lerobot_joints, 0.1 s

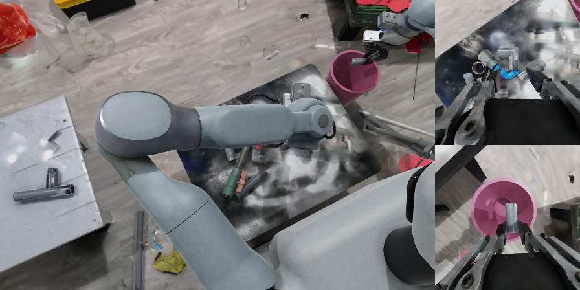R joints -8 15 -37 76 10 -30 -64, 458 -538 292, 14 3 -99, 82 -57 10, 24. L joints 141 77 -98 -118 -155 8 -64, 352 -92 384, 31 -17 -94, -51 -86 -1, 53. Camera 132 226 1215, 28 -13 -95, -44 -90 0
{"right_j1.pos": -8.1, "right_j2.pos": 14.7, "right_j3.pos": -36.6, "right_j4.pos": 76.5, "right_j5.pos": 10.3, "right_j6.pos": -30.2, "right_j7.pos": -64.1, "right_grip.pos": 23, "left_j1.pos": 141.3, "left_j2.pos": 76.7, "left_j3.pos": -98.4, "left_j4.pos": -117.5, "left_j5.pos": -154.6, "left_j6.pos": 8.5, "left_j7.pos": -63.9, "left_grip.pos": 52}

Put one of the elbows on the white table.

{"right_j1.pos": -8.1, "right_j2.pos": 14.7, "right_j3.pos": -36.6, "right_j4.pos": 76.5, "right_j5.pos": 10.3, "right_j6.pos": -30.2, "right_j7.pos": -64.1, "right_grip.pos": 12, "left_j1.pos": 144.0, "left_j2.pos": 76.6, "left_j3.pos": -100.6, "left_j4.pos": -116.8, "left_j5.pos": -154.0, "left_j6.pos": 9.0, "left_j7.pos": -65.6, "left_grip.pos": 54}
